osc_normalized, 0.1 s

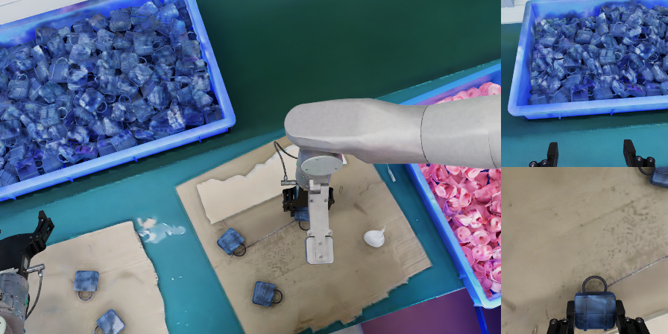R 336 -127 51, -18 5 -98, 27 96 0, 40. L 431 345 158, 78 -3 -62, -3 -100 1, 70. Camera 159 35 1098, 26 -8 -96, -30 -95 0

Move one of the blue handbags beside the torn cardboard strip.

[-0.024, 0.028, -0.011, -0.009, -0.001, -0.150, 0.15, 0.000, 0.000, 0.000, 0.000, 0.000, 0.000, -1.00]
